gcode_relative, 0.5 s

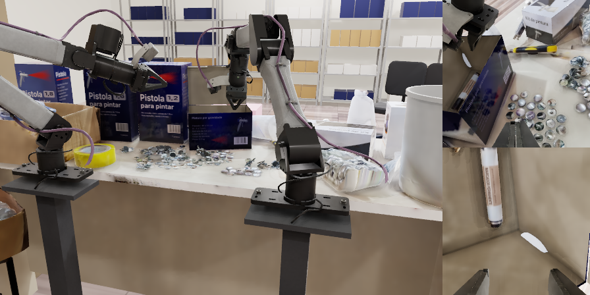R 508 -41 148, 44 19 -88, 85 22 47, 33. L 235 103 246, 62 -72 -32, -79 -59 -19, 0. Camera -741 -349 392, 92 26 -30, 27 -96 0

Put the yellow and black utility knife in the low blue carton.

T1 G91 G1 X-17.7 Y-50.2 Z0.5 A2.6 B7.9 C-18.5 S38.2
